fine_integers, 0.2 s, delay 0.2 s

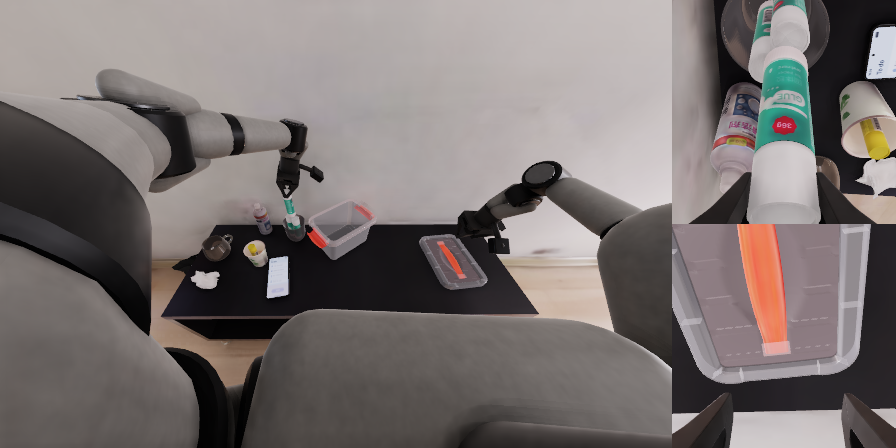R 485 -357 151, 17 4 -98, -4 100 4, 48. L 578 247 236, -4 26 -97, -99 -15 0, 27. Base. Camera 61 60 623, 70 2 -72, 4 -100 0
48530,-35659,15084,-589,29705,574,4837,57845,24696,23579,-22427,19250,2995,2692,0,0,0

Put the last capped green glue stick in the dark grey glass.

48251,-36838,13205,-1153,29508,281,4854,57912,24219,23545,-22313,19416,2841,0,-1,1,-1
